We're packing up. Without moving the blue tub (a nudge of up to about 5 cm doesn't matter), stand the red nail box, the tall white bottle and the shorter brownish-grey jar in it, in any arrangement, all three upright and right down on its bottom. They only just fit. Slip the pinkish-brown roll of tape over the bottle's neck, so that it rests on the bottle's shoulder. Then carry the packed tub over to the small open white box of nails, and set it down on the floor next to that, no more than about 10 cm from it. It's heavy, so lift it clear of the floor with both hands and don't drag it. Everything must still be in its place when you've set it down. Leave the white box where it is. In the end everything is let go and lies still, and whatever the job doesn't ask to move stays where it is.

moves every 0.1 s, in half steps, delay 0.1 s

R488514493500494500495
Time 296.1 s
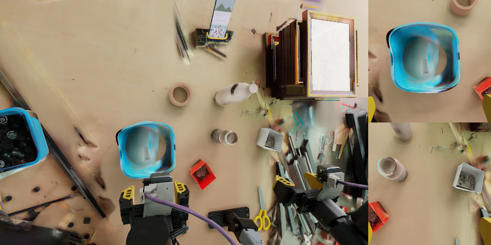C603 R604604211500587549600498503093 L506608211500589546600499503093

R479528487500488502495
R463546476500480504486
R447548469504470504488
R438546467508464506494
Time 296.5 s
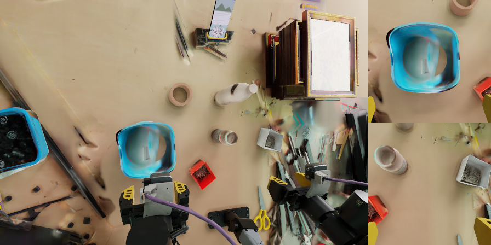C603 R602611208498590545600499507081 L506608211500589546600499503093

R451526480510472506500
R451528484510472506488
R445536483508468506487
R435550473506464508493
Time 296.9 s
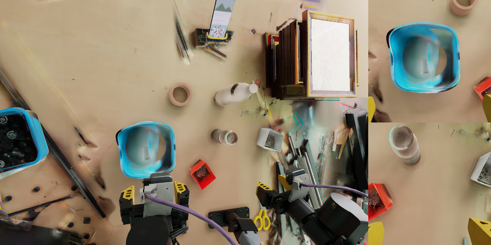C603 R596619204491590543598500519069 L506608211500589546600499503093

R449532480508470508500
R449532482508470508488
R445538481508468508488
R435554473504464510494
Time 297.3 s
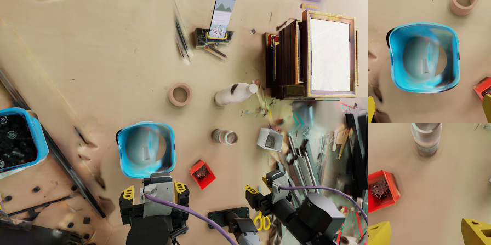C603 R589627199484590540595502532056 L506608211500589546600499503093

R449536480506472508500
R451536486508474508490
R446542489508474508490
R441554483504472510495
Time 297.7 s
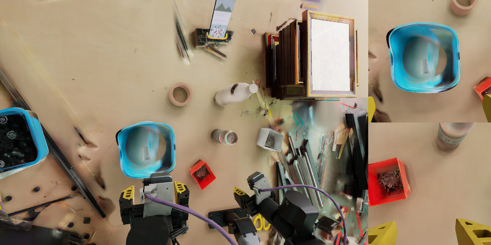C603 R582637195477591536589504545046 L506608211500589546600499503093

R453540488506478510500
R460532500508484510500
R464526508510488508500
R466526508508490508500
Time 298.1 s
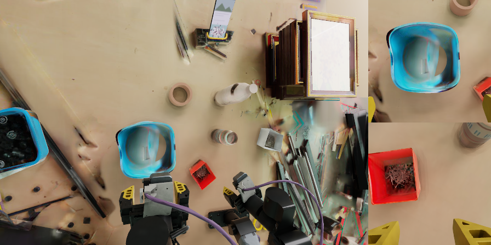C603 R576646193473591532584506554044 L506608211500589546600499503093

R470522509506492508500
R476518509504496508500
R478516507504498508500
R480512505502498508500
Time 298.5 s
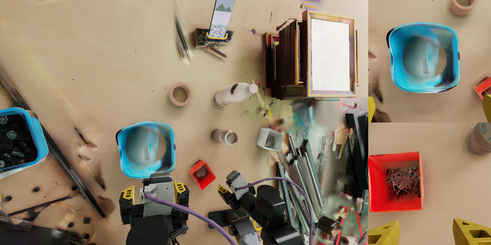C603 R573649194471590533582505557044 L506608211500589546600499503093

R482512503500498506500
R484512505500500506500
R484518503498500506500
R486520503
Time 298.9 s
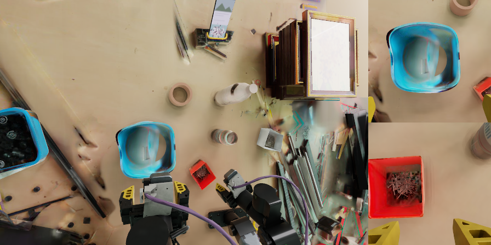C603 R572651195470589534581505558044 L506608211500589546600499503093

R486514503
R488508501
R490504500
R492504498
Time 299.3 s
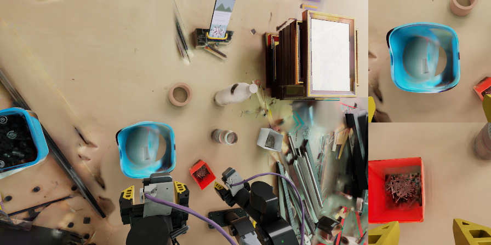C603 R571653196470589534581506558044 L506608211500589546600499503093

R492504496
R492504496
R492504496
R492504496
R492504496
R492504496
R492502496
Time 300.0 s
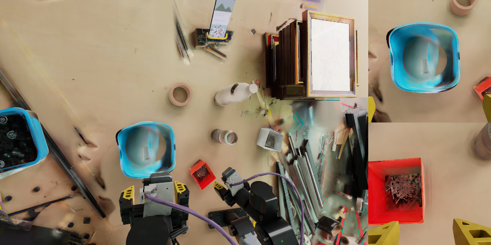C603 R571653196470589534581506558044 L506608211500589546600499503093

R494500498
R494500498
R494500498
R494500498
R496500498
R496500498
R496500498
R496498498
R496498498
R496498498
R496498498
R496498498
R496498498
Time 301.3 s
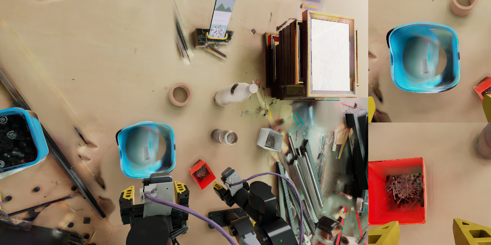C603 R571654196469589533582507558044 L506608211500589546600499503093

hold
hold
hold
R494510504
R490520508
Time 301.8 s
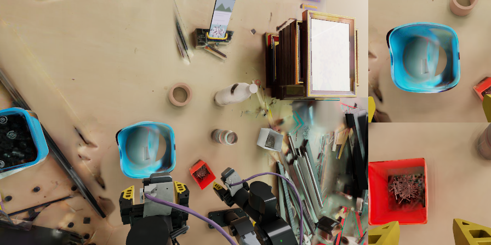C603 R570654196468589533581508558044 L506608211500589546600499503093

R479544517
R473564529
R479548527
R484540535508504498500
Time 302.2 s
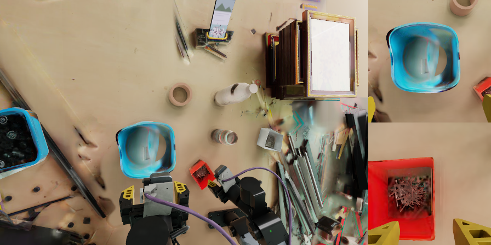C603 R567662196467590529580510559044 L506608211500589546600499503093

R484534541512504499500
R488536535510504498500
R495530530508504496500
R501512526508506496500
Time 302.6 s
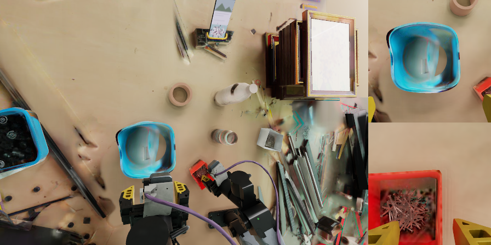C603 R563668199466589529580511560044 L506608211500589546600499503093

R503504520506504496500
R505504512504504494460
R508504510504504494460
R508504508502504494480
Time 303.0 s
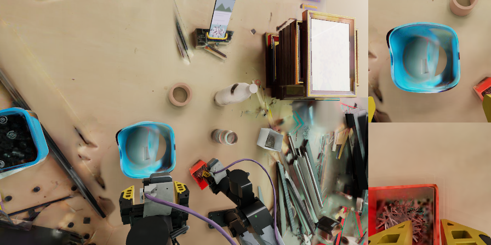C603 R563669201466588532580510559012 L506608211500589546600499503093

R506504504
R508504506
R508504506
R506488506
R506470506
R498430510502500496498
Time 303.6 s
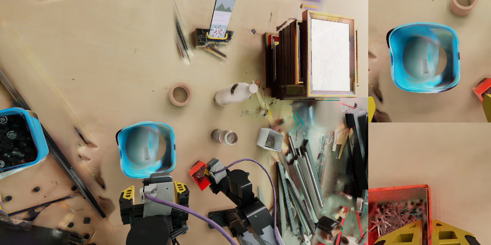C603 R563669201466588532580510559004 L506608211500589546600499503093

R489390513502496496498
R471360527506488498498
R458352530508482498498
R442374531504472496498
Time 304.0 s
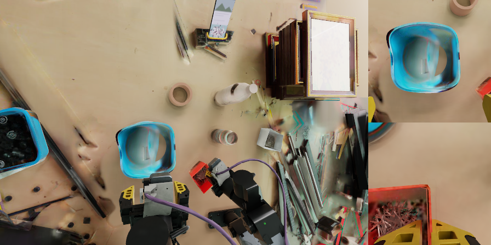C603 R559654204465588532578509562004 L506608211500589546600499503093

R430402533496464494498
R426440534494460494498
R426458534496460496498
R431468529498462498498
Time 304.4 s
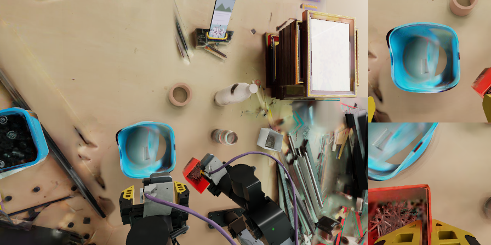C603 R548640212462589526568508573004 L506608211500589546600499503093

R428472533500462500498
R424474536502460502498
R426478538504460502498
R424480538504460502498
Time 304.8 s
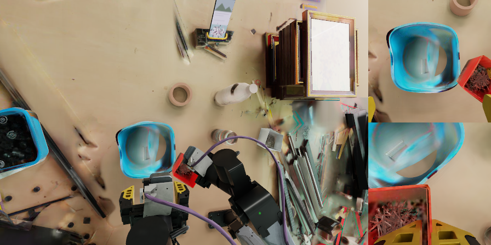C603 R536639219459590518555508583004 L506608211500589546600499503093

R422480538502458502498
R426480534502460502498
R426484532502460504498
R427488528500458502498
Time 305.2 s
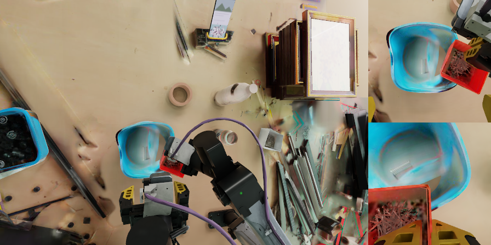C603 R524638227456589512539507592004 L506608211500589546600499503093

R431488527498460502498
R429502523498458502498
R433516513496458500498
R452516500494466500498
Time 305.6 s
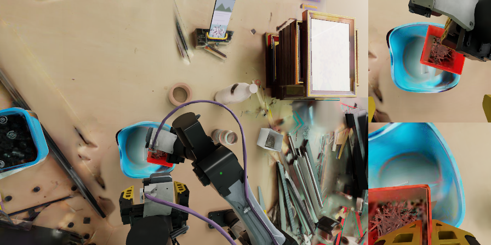C603 R511639235454589505523506597004 L506608211500589546600499503093

R469536482494474500498
R485544471494480500498
R491540472494484500498
R491526480502488504498
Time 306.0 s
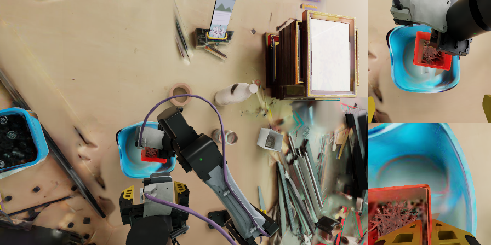C603 R507648234457590496513510599004 L506608211500589546600499503093

R487510489508490510498
R490504490508492510498
R488482493511494513498
R486462497513494515498
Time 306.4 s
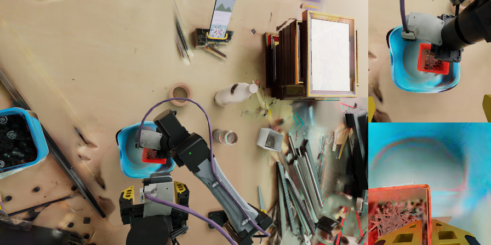C603 R507660231460591491511514598004 L506608211500589546600499503093

R486454497513494515498
R488456497511494515498
R490462494509496512498
R490466492510496510498
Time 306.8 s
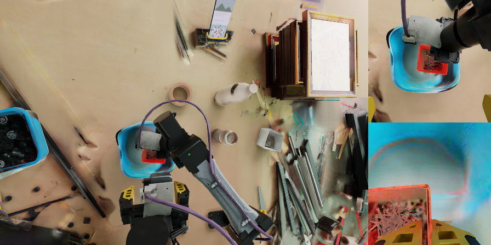C603 R507661230459591493510512599004 L506608211500589546600499503093

R490464494510496510498
R490456496509496512498
R490450500509496512498
R492448500510496510498
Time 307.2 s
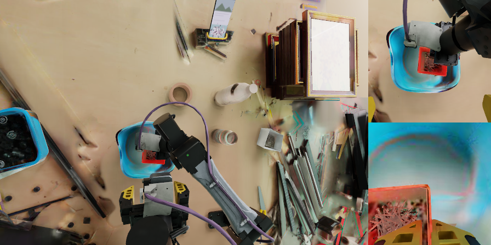C603 R507664229459591493510512599004 L506608211500589546600499503093

R492448500508496510498
R492448500508496510498
R494448500508496510498
R494448500508496510498
R492448500508496510498
R492448500508496510498
R494448500508496510498
R494448500508496510498
R492448500508496510498
R494448500508496510498
R494448500508496510498
R494448500508496510498
R494448500508496510498
R492448500508496510498
R494452500506496508498
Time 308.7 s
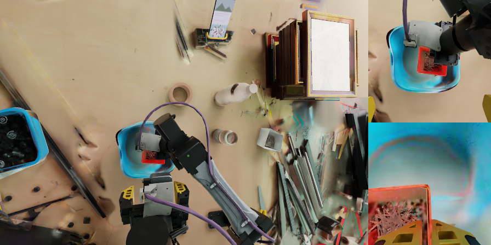C603 R506662230458590494509511599004 L506608211500589546600499503093

R494466500504498506498
R496480500
R496482500
R496482500
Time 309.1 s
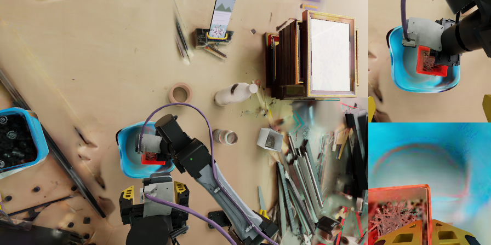C603 R506659230456590495509510599004 L506608211500589546600499503093

R498482500
R498482500
R496482500
R496482500 L492504490
R496482500 L485506479500498500500
R498482500 L468514456500494500500
R496482500 L461512438504494500500
R498484500 L467504438506498500500
R498484500 L473502441508502500500
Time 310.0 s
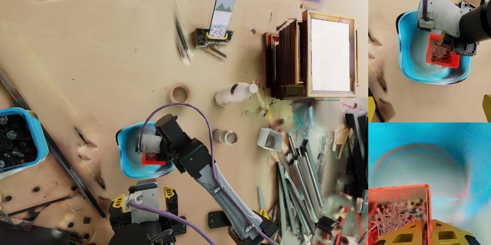C603 R506659229456589495509510599004 L499612204496590543599500511093

R498484500 L477506447506504498500
R498482500 L479512447504504496500
R498484500 L490506461504508496500
R498484500 L500504468504510496500
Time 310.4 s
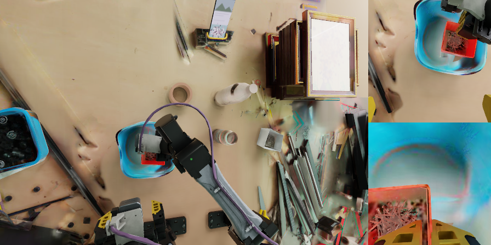C603 R506659229455589495509510599004 L492613195493589544599500516093

R498484500 L503504470504510496500
R498484500 L505506470504508496500
R498484500 L507504472504506496500
R498484502 L511502477504508494500
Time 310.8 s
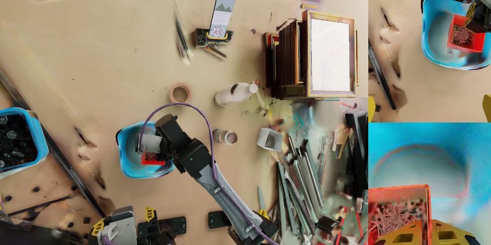C603 R506659229455589495509510599004 L489615191492589545599501516093

R498488500 L511500481502506494500
R498490500 L511502483502506494500
R500492500 L513502483502506494500
R500492500 L513504481502506494500
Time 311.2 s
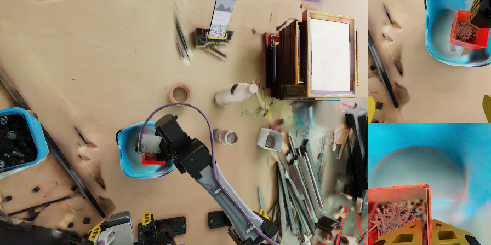C603 R506658230455589496509509599004 L487615189492589545599501516093

R500492500 L517500485504506494500
R500492500 L519498489504506494500
R500492500 L520496493504506494500
R500492500 L520498495502506494500
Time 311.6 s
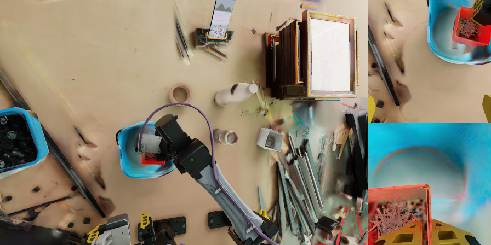C603 R506658230455589496508509599004 L486616187492589545599501516093

R500494500 L520498495502506494500
R500496500 L520498495502506494500
L520498495502506494500
L520498495502504492500
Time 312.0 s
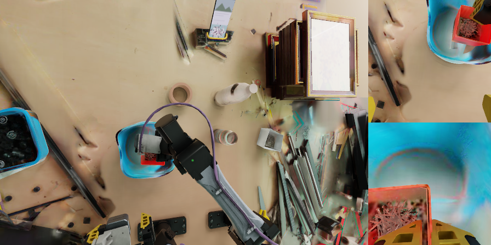C603 R506657230454589496508509599004 L486616187492589545599501516093

L520498495502504492500
L520498495502504492500
L520496495504504494500
L520496495504504494500
L520496497504504494500
L520498497502504492500
L520498497502504492500
L520498497502504492500
L520498497502504494500
L518498497504504494500
L516498497502504494500
L516498497502504494500
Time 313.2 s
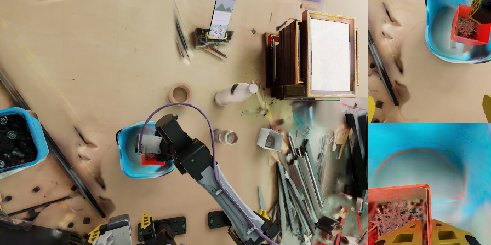C603 R506657230454589496508509599004 L487616187493589545599500515093

L514496497502504496500
L514496497
L512496497
L512496497
L512496497
R500504494 L512496497
R500508490 L512496497
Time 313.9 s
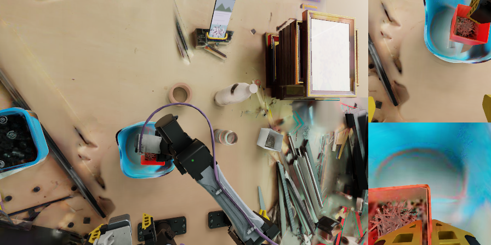C603 R506657230454589496508509599004 L487616187494589545599500515093

R501512486 L510496496
R501520480 L508496496
R499528480 L504498498
R497532482
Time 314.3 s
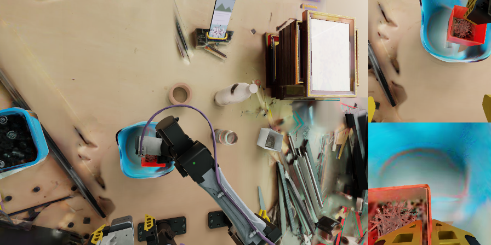C603 R506656228454589496507509599004 L489615187495589546599499513093

R497530486500502502498
R497528488
R497526488
R495524488
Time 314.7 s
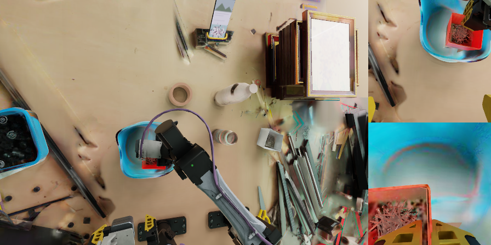C603 R506659225454589495507509599004 L489615187495589546599498513093

R495526486
R495526486
R496530490
R496532494
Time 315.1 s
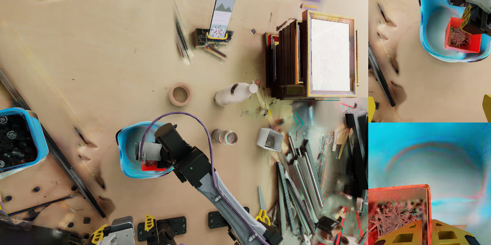C603 R506660223454589495506509599004 L489615187495589546599498513093

R498528496
R498528496
R498532496
R498530496
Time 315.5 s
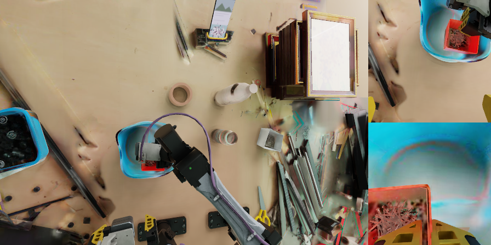C603 R506662223453588496506508599004 L489615187495589546599498513093

R498530496
R498534496
R500534494
R500536494
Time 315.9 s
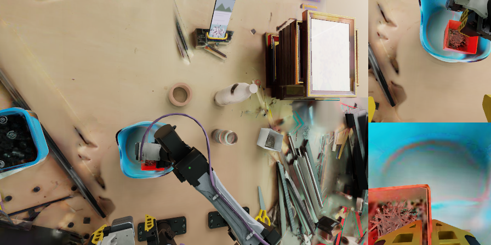C603 R505664223453588496506508600004 L489615187495589546599498513093

R500538494
R498538496
R500542494498506498498
R500544496498506498498
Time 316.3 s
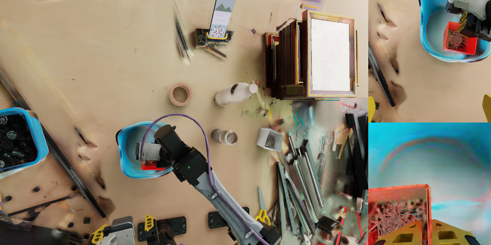C603 R505665223453588496506507600004 L489615187495589546599498513093

R500544494496504498498
R500544496
R500548498
R502550496496504498498
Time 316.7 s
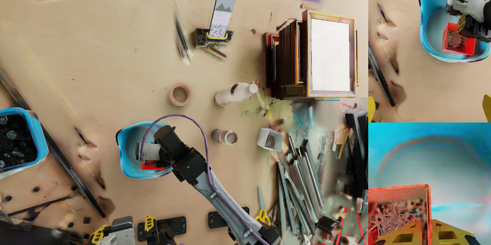C603 R505667223452588497507507600004 L489615187495589546599498513093

R502556494496504496498
R500500500500500500498
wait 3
R500502500500500500522
R500502500500500500522
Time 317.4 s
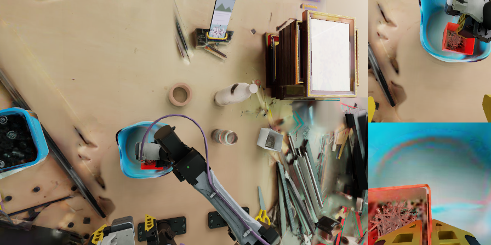C603 R505667223452588497507507600006 L489615187495589546599498513093

R500504500500500500515
R504510500
R506516500
R506518500
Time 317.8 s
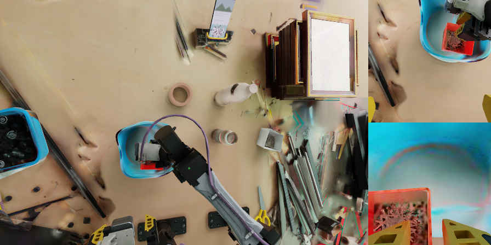C603 R504665223450587497506506600024 L489615187495589546599498513093

R506500500
R506480500
R506438500
R508402498
R526394495498510494500
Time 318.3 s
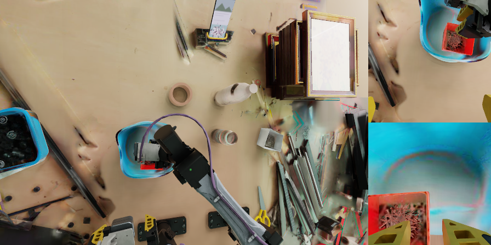C603 R503658224449586498506505600024 L489615187495589546599498513093

R547408488496518494500
R579452482490532492540
R597484489488544491540
R584518498488540489540
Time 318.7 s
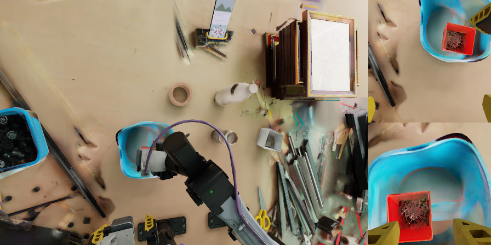C603 R507638222445584504511502599054 L489615187495589546599498513093

R586532508492546490530
R583536514496550492520
R571538515496542492505
R575520526502546494500
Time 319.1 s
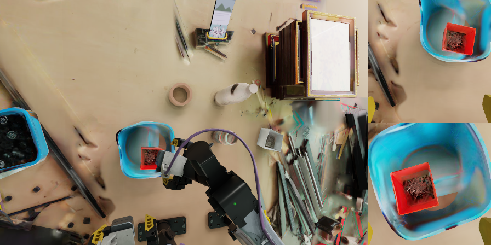C603 R519637219448585510529507596093 L489615187495589546599498513093

R579516530506550496500
R569526523502542494500
R577522524504546494500
R581520526504550496500
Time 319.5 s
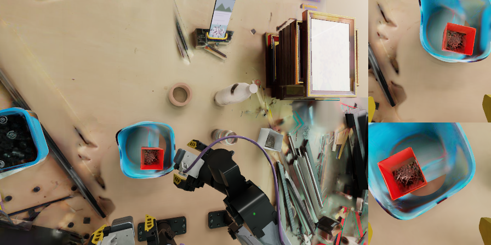C603 R529635219449584520545506589093 L489615187495589546599498513093

R571528521502544494500
R579522524502548494500
R583522526504550494500
R573528522502544492500
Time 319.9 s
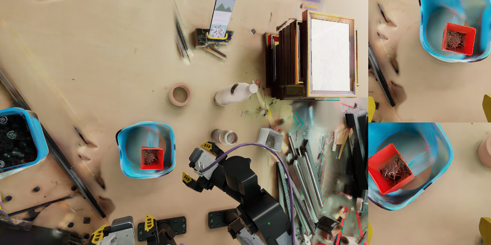C603 R539634219452583530560506580093 L489615187495589546599498513093

R581524522502548494500
R587520522504550494500
R577526522502544494500
R583522522502548492500
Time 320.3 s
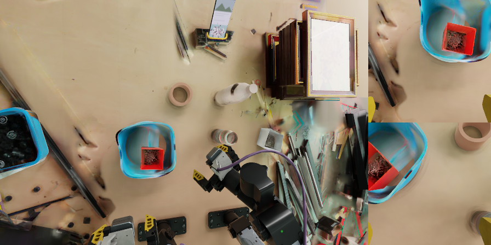C603 R550633219459582540574505567093 L489615187495589546599498513093

R587522520502550492500
R577528518502544492500
R585524518502548492500
R591522518502552492500
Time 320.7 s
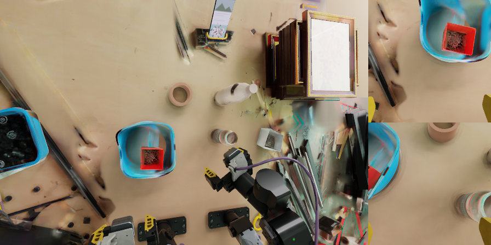C603 R560631219466581548585504553093 L489615187495589546599498513093

R579524518502546492500
R579528518502546492500
R575530520500542492500
R577532522500542492500
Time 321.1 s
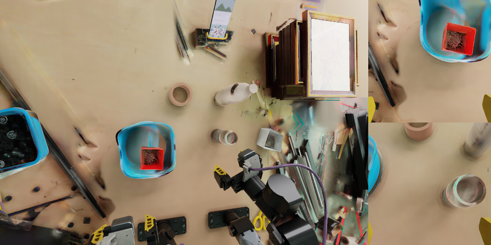C603 R569630219475580555593503538093 L489615187495589546599498513093

R567536527500538492500
R555542529500532492500
R545544530500528492500
R543542530502524492500
